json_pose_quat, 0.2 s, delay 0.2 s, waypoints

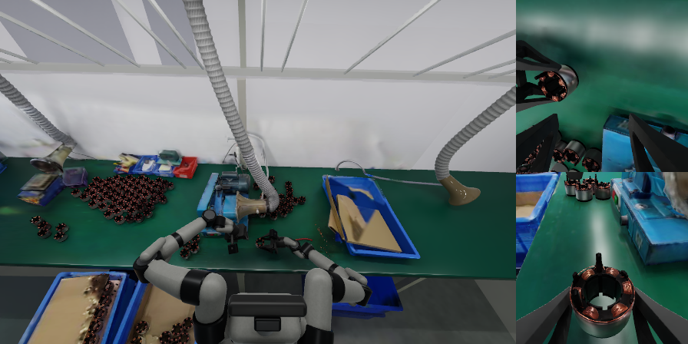R 396 -1 69, 8 95 -31, 100 -9 -2, 49. L 379 101 144, 1 -39 -92, -4 92 -39, 59. Camera -104 33 1144, 70 -1 -72, 2 -100 2
{"right": {"position": [0.396, -0.001, 0.069], "rotation": [0.401, -0.601, -0.541, -0.431], "gripper": 0.049}, "left": {"position": [0.379, 0.101, 0.144], "rotation": [0.000, -0.021, 0.979, -0.201], "gripper": 0.059}}

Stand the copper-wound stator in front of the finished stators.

{"right": {"position": [0.429, -0.054, 0.076], "rotation": [0.370, -0.632, -0.498, -0.464], "gripper": 0.006}, "left": {"position": [0.370, 0.141, 0.152], "rotation": [0.006, -0.024, 0.980, -0.197], "gripper": 0.061}}
